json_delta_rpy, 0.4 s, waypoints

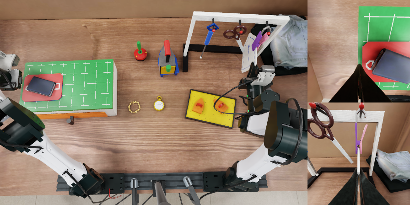R 416 -348 158, 100 -9 0, -9 -100 0, 4. L 360 544 134, 13 1 -99, 4 -100 0, 0. Camera 25 35 903, 32 0 -95, -2 -100 0

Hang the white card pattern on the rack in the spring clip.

{"right": {"position": {"x": -0.8, "y": 1.3, "z": 0.0}, "rotation": {"roll": 0.1, "pitch": 0.7, "yaw": 0.4}, "grip": 0.31}, "left": {"position": {"x": -2.7, "y": -0.7, "z": -14.3}, "rotation": {"roll": -0.4, "pitch": -0.5, "yaw": -0.1}}}
